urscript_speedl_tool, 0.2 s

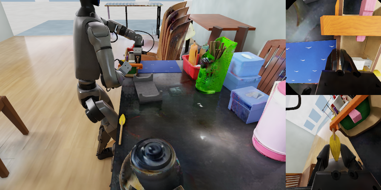R -152 459 975, -16 22 96, 70 71 -5, 25. L -32 461 1108, -1 98 -22, -100 0 3, 8. Camera 519, 0 54 84, 100 0 0

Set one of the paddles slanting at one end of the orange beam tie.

speedl(in_tool([0.008, -0.001, 0.027, 0.00, 0.00, 0.00]), a=5) # right
rq_move(253) # right
speedl(in_tool([0.000, 0.000, 0.000, 0.00, 0.00, 0.00]), a=5) # left
rq_move(255) # left
